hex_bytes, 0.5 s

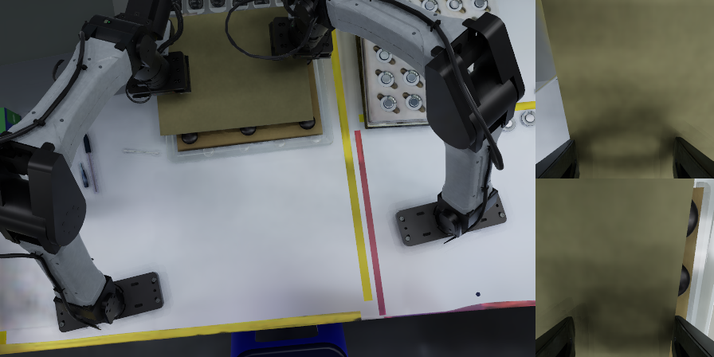R 22 796 380, -20 98 7, 98 19 11, 61. L -215 796 318, 4 99 13, 100 -5 8, 60. Camera 870, -3 99 17, 100 3 0

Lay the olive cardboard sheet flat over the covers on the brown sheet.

7FF80B7F280180380762D78F84982A7B477780B640
